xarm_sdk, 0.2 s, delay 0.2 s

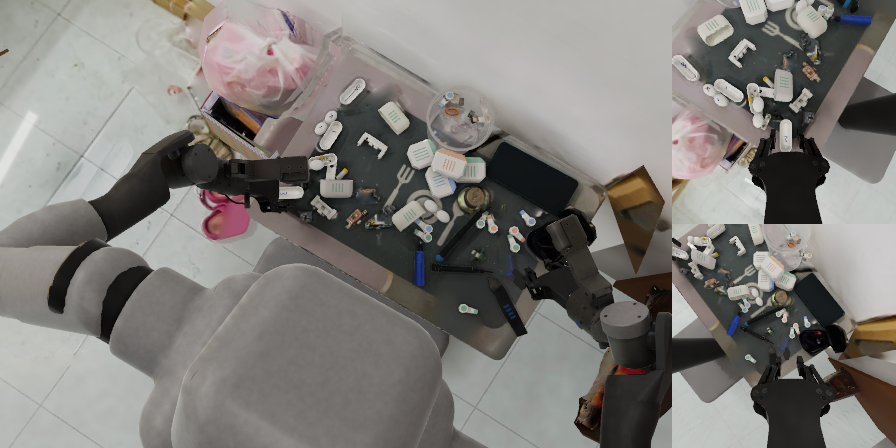R 326 -245 137, 29 35 -89, 79 -62 1, 28. L 255 209 24, 27 -47 -84, -86 -51 0, 39. Camera 81 12 1268, 13 7 -99, 48 -88 0
right.set_servo_cartesian([326.5, -244.8, 137.0, 179.5, -27.0, 52.1])
right.set_gripper_position(331)
left.set_servo_cartesian([254.8, 208.6, 23.7, 179.9, -32.6, -59.5])
left.set_gripper_position(457)

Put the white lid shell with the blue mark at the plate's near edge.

right.set_servo_cartesian([326.5, -244.6, 137.0, 179.6, -26.9, 52.1])
right.set_gripper_position(326)
left.set_servo_cartesian([254.9, 208.3, 16.0, 179.8, -32.8, -59.4])
left.set_gripper_position(420)
